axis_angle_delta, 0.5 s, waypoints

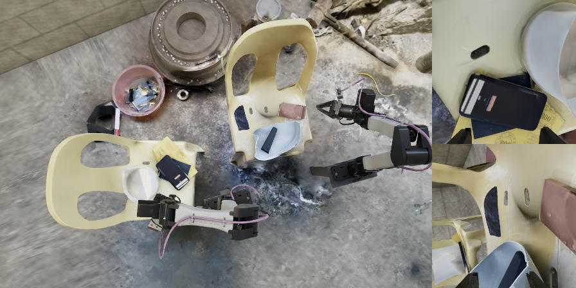R 303 -212 150, 46 75 -47, -17 -45 -88, 25. L 81 540 248, 4 23 -97, 62 76 21, 37. Camera 171 303 1388, 8 -2 -100, -26 -97 0

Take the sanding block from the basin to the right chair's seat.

right position: 0.0 -0.1 0.0; rotation: 0.02 0.48 -0.87 0.8; gripper: 2.6
left position: 0.1 0.0 0.3; rotation: -0.17 0.31 -0.93 0.6; gripper: 3.8
